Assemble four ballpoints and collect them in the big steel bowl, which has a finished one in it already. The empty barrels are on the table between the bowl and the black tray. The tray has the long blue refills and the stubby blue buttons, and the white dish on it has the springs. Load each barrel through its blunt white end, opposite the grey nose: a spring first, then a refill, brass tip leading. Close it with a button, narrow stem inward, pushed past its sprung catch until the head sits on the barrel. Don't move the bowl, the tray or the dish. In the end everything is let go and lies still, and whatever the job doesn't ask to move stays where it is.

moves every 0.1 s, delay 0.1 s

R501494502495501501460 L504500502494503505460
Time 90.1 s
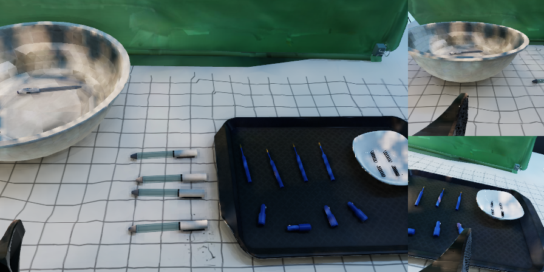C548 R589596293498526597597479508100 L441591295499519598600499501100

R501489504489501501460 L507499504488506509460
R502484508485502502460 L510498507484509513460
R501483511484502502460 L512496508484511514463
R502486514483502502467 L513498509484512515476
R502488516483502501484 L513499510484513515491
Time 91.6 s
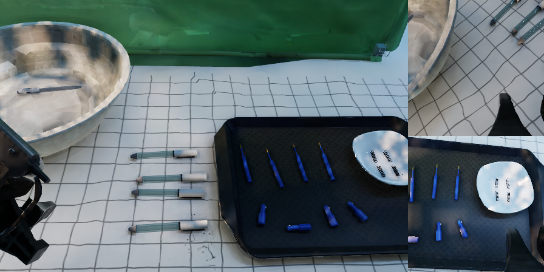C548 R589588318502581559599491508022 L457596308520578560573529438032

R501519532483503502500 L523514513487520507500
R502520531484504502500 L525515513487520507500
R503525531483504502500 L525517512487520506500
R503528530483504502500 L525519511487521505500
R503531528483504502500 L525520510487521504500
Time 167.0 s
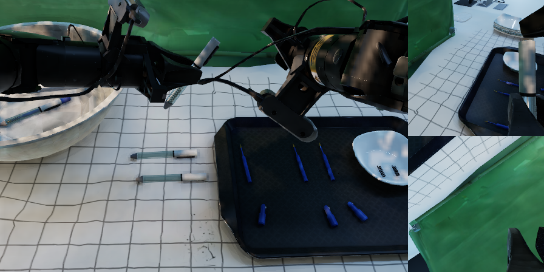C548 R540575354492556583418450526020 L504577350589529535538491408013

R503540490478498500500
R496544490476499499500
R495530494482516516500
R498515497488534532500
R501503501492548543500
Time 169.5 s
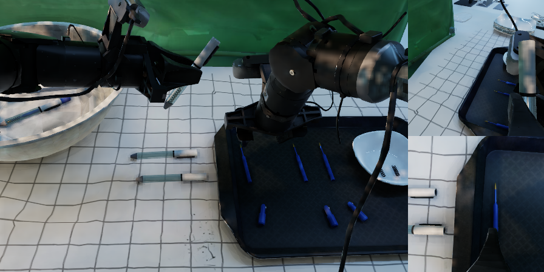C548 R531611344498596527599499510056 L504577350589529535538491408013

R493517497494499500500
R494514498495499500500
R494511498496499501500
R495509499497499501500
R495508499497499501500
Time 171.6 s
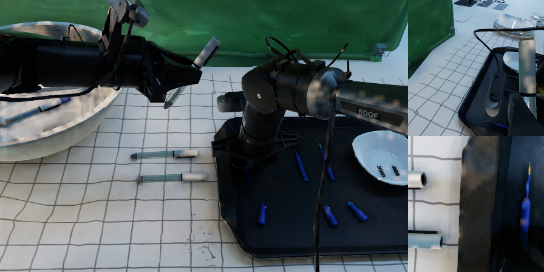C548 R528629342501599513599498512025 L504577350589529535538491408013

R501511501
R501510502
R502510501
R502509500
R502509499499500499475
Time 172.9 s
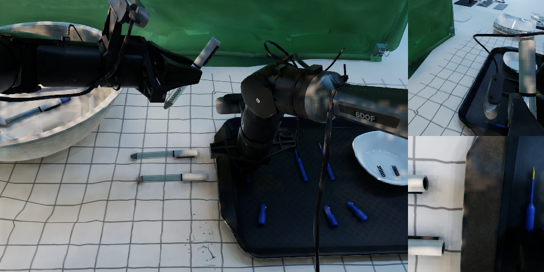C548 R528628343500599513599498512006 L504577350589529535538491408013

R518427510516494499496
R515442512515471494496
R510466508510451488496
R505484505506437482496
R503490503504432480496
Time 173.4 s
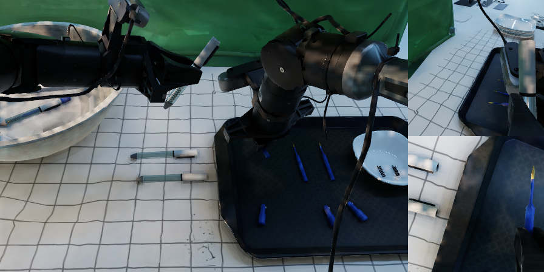C548 R532613344501597524584486552006 L504577350589529535538491408013

R502488504505431480496
R502488505505431481496
R502488505505431481496
R501487505505431481496
R501487505505431481496
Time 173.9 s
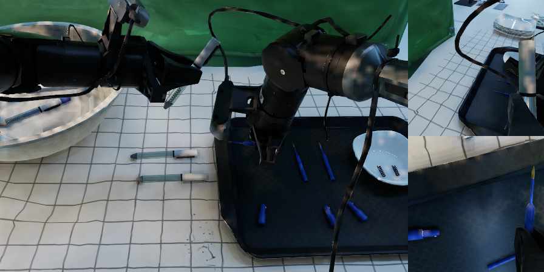C548 R533613345501597526497474597006 L504577350589529535538491408013

R501487504504431481496
R510467509512450485496
R518447514519470491496
R525432517524484497496
R527426519526489499496
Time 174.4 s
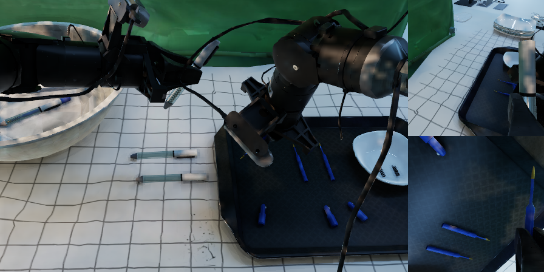C548 R537603348499593538435471570006 L504577350589529535538491408013

R528427518526489500496
R528428517526489499496
R522428516527490499496
R516428515527490499496
R500427514527490500496
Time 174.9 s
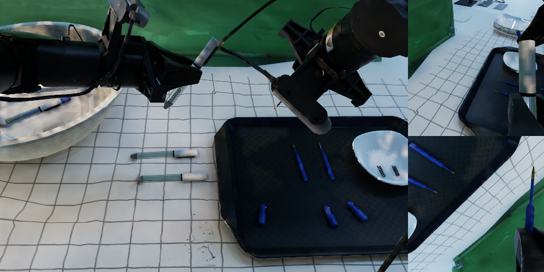C548 R545578354492575565426452546006 L504577350589529535538491408013

R488427513526490499496
R470429512525490499496
R456429510524491500496
R447433508523491501496
R445439508521492501496
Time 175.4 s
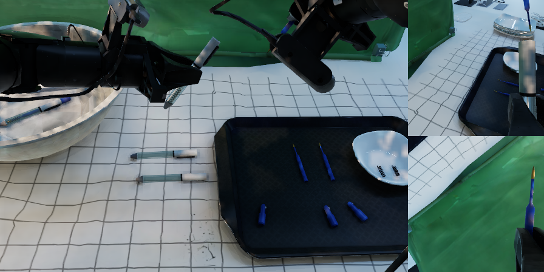C548 R533555360483553583419444519006 L504577350589529535538491408013

R461463503515495502496
R478482499509498502496
R491494496505500502496
R495498497503500502496
R496498496503500502496
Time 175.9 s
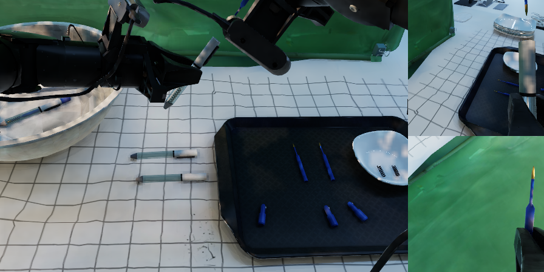C548 R523551360480544587418443510006 L504577350589529535538491408013

R495496496503499502496
R495496496503499503496
R495495496503499503496
R496494496503500503496
R497490497503500502496
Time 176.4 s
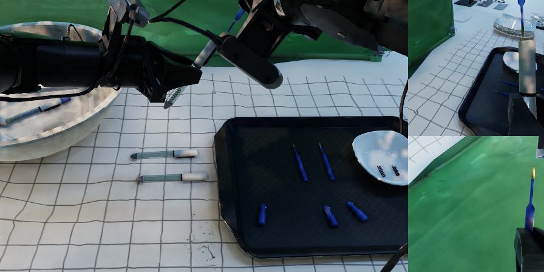C548 R521555360480544587418443510006 L504577350589529535538491408013

R498488498503500502496
R499487498502499502496
R499487498502499502496
R499487498502499502496
R500487498503500502496
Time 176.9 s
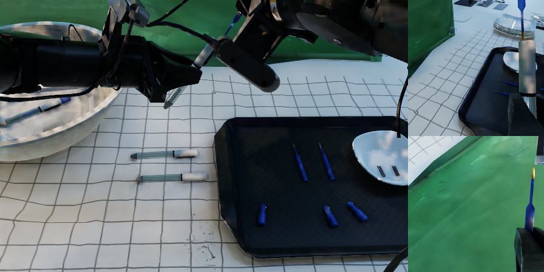C548 R521555359480544587418443510006 L504577350589529535538491408013

R500488498502500502496
R500489498502500502496
R500491499
R501494499
R501497499
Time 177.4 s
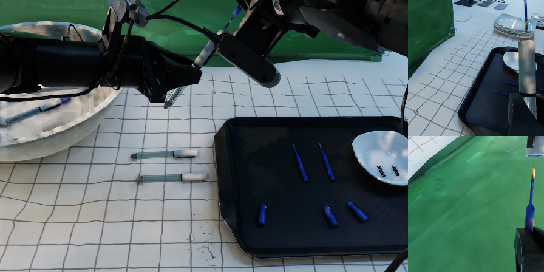C548 R521552359479542588419442509006 L504577350589529535538491408013

hold
hold
hold
hold
R499504500
R498507500
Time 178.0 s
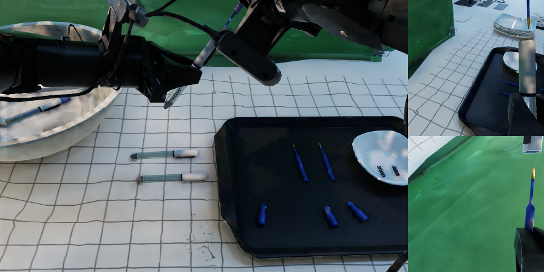C548 R521552359479542588419441508006 L504577350589529535538491408013

R498508500
R499507500
R499506500
R499505500
R499505500
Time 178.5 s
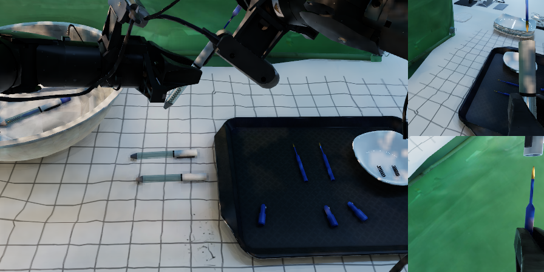C548 R520553359479541589420441508006 L504577350589529535538491408013

R499505500
R499504500
R499502500
R499502501
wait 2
R500502501
R500503501
R499504500
R499504500
R498505499
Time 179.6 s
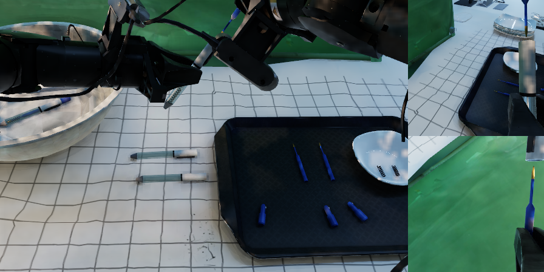C548 R520554359479542588419441508006 L504577350589529535538491408013

R498504499
R497504499
R496504499
R495507498
R494509497
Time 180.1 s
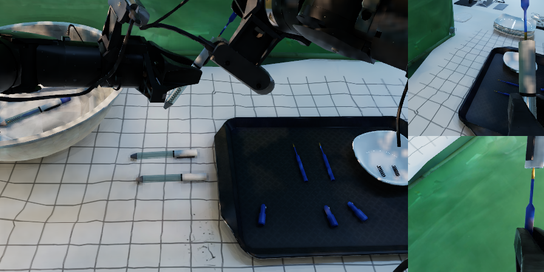C548 R519555358479541588419441508006 L504577350589529535538491408013

R493512496
R492513496
R491513496
R492512496
R493510496
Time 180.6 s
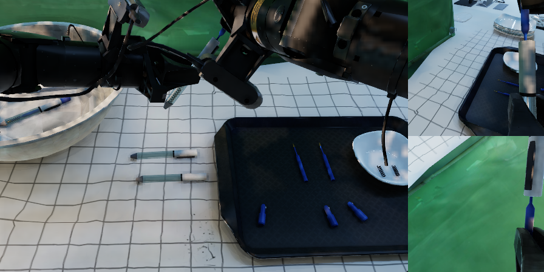C548 R515560356479542588419442508006 L504577350589529535538491408013

R496506498
R497505498
R497506498
R496508498
R495509498
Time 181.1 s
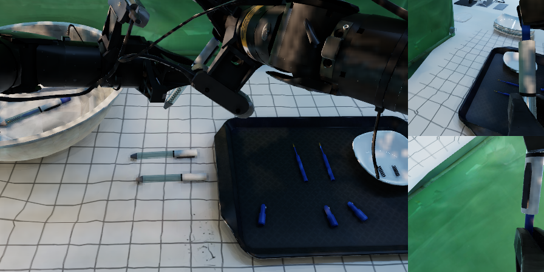C548 R513562355478541588419441508006 L504577350589529535538491408013

R497507498
R499504499
R500502500
hold
hold
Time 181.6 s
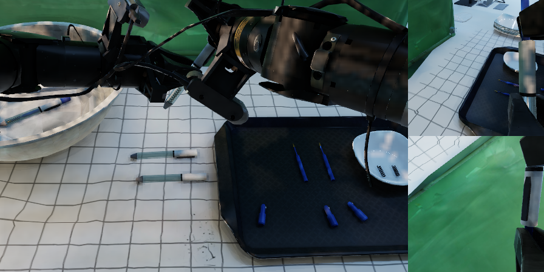C548 R512563355478541588419441508006 L504577350589529535539491408013

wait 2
R501500500500501500518
R501500500500501500518
R501500500500500500512
R502500500
R502500501
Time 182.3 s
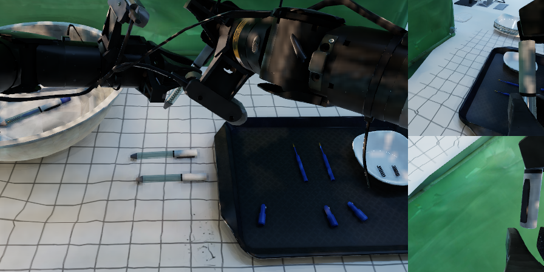C548 R512564355478541588420441508022 L504577350589529535539491408013

R502500501
R517499500497503501500
R532497499494504502500
R534496499493505502500
R534505493491507504500
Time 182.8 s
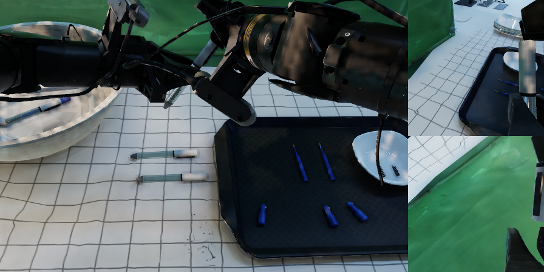C548 R518563355481545587420441513022 L504577350589529535539491408013

R531518487488509505500
R527523486487509505500
R528525485486510506500
R530525483486510507500
R527523484487510506500
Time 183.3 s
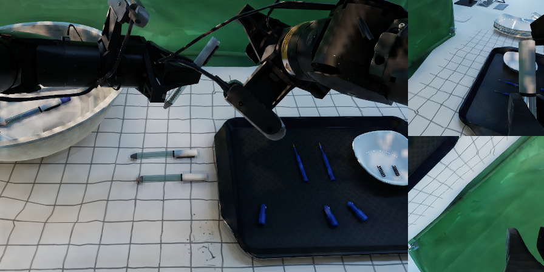C548 R530572349488559580426441532022 L504577350589529535539491408013

R528524484487510506500
R528525483486511507500
R527523485487510506500
R527524484487510506500
R528525483486510506500
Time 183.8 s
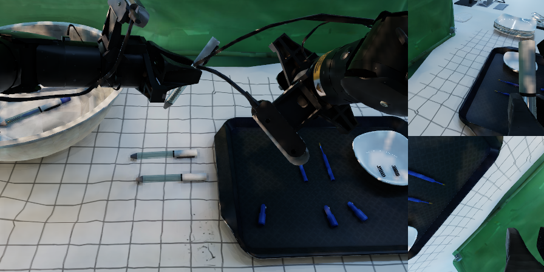C548 R541582343494572569436444553022 L504577350589529535539491408013

R525523484487509506500
R526524483487510506500
R527526482486510506500
R525523483487509506500
R515514489491525517500
